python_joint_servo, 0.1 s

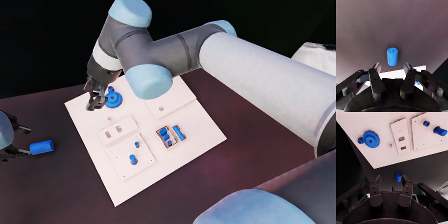R joints -169 -69 98 -125 -61 103, 561 116 164, 0 50 -87, -100 0 1, 52. L joints -173 -70 112 -129 -120 -82, 517 324 77, 0 -50 -87, 100 0 0, 58. Camera 154 2 753, 47 -11 -88, -23 -97 0
right.servo_j([-2.952, -1.199, 1.708, -2.184, -1.059, 1.791])
right.gripper.move(0.052)
left.servo_j([-3.020, -1.217, 1.957, -2.243, -2.089, -1.433])
left.gripper.move(0.058)

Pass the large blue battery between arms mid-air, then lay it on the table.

finish()
